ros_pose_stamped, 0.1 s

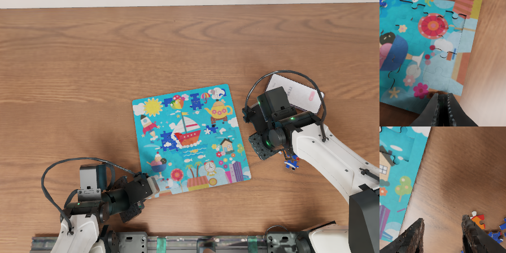R 267 -158 61, 17 5 -98, 51 -86 4, 36. L 138 157 20, 28 -60 -75, -90 -43 1, 0. Camera 27 30 890, 33 1 -95, 0 -100 -2
right_pose: {position: {x: 0.2671, y: -0.1581, z: 0.0612}, orientation: {x: -0.960, y: -0.264, z: -0.091, w: 0.003}}
right_gripper: {position: 0.0358}
left_pose: {position: {x: 0.1377, y: 0.1567, z: 0.0202}, orientation: {x: 0.793, y: -0.496, z: 0.297, w: 0.191}}
left_gripper: {position: 0.0000}

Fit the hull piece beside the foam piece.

right_pose: {position: {x: 0.2605, y: -0.1909, z: 0.0544}, orientation: {x: -0.942, y: -0.321, z: -0.100, w: 0.008}}
right_gripper: {position: 0.0368}
left_pose: {position: {x: 0.1276, y: 0.1623, z: 0.0097}, orientation: {x: 0.807, y: -0.495, z: 0.266, w: 0.185}}
